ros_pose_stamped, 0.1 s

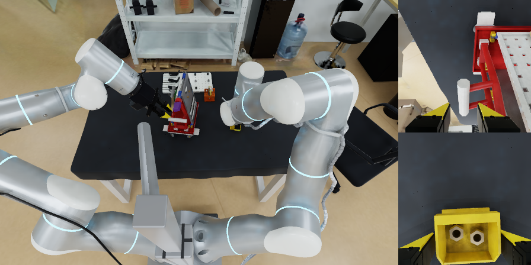R 556 -256 23, 0 1 -100, 98 -18 0, 67. L 452 81 240, -7 -63 -77, 99 -12 1, 28. Camera -115 -42 965, 55 -1 -84, 1 -100 2
right_pose: {position: {x: 0.5558, y: -0.2561, z: 0.0234}, orientation: {x: -0.768, y: -0.641, z: -0.002, w: 0.001}}
right_gripper: {position: 0.0669}
left_pose: {position: {x: 0.4522, y: 0.0808, z: 0.2402}, orientation: {x: 0.704, y: 0.623, z: -0.252, w: 0.227}}
left_gripper: {position: 0.0282}

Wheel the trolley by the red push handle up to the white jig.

right_pose: {position: {x: 0.5547, y: -0.2569, z: 0.0373}, orientation: {x: -0.768, y: -0.640, z: -0.001, w: 0.002}}
right_gripper: {position: 0.0672}
left_pose: {position: {x: 0.4523, y: 0.0806, z: 0.2402}, orientation: {x: 0.705, y: 0.623, z: -0.252, w: 0.228}}
left_gripper: {position: 0.0284}
